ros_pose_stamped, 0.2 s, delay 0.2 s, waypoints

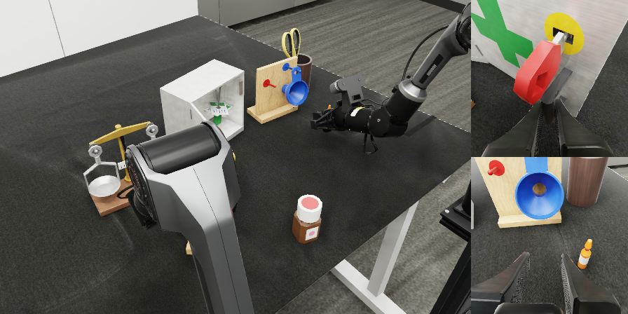R 399 -286 78, 88 -20 -43, -24 -97 -4, 34. L 368 99 77, 31 -76 -57, -93 -37 0, 11. Camera -143 470 685, 59 -50 -64, -65 -76 -1
right_pose: {position: {x: 0.3989, y: -0.2858, z: 0.0781}, orientation: {x: 0.837, y: -0.110, z: 0.533, w: 0.048}}
right_gripper: {position: 0.0337}
left_pose: {position: {x: 0.3684, y: 0.0989, z: 0.0768}, orientation: {x: 0.734, y: -0.496, z: 0.386, w: 0.260}}
left_gripper: {position: 0.0109}

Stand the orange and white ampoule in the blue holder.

right_pose: {position: {x: 0.3831, y: -0.3196, z: 0.0661}, orientation: {x: 0.850, y: -0.132, z: 0.504, w: 0.072}}
right_gripper: {position: 0.0345}
left_pose: {position: {x: 0.3699, y: 0.0977, z: 0.0768}, orientation: {x: 0.734, y: -0.496, z: 0.386, w: 0.257}}
left_gripper: {position: 0.0049}
